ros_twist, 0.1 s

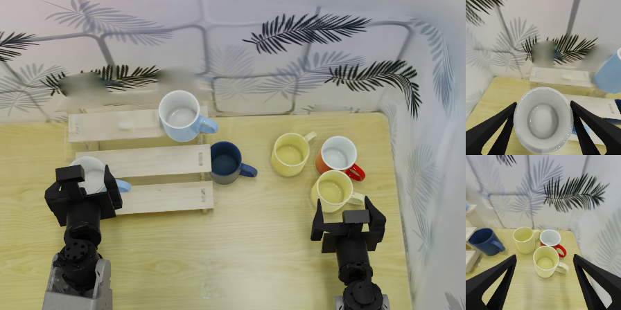R 436 -258 206, 92 -2 -40, -1 -100 3, 89. L 508 237 253, 85 11 -52, 12 -99 -1, 81. Camera 252 -27 1292, 26 -2 -96, -5 -100 0

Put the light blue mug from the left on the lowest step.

right_twist: {linear: {x: 0.000, y: 0.000, z: 0.000}, angular: {x: 0.00, y: 0.00, z: 0.00}}
right_gripper: {position: 0.089}
left_twist: {linear: {x: -0.075, y: 0.050, z: -0.115}, angular: {x: 0.07, y: -0.03, z: 0.52}}
left_gripper: {position: 0.065}
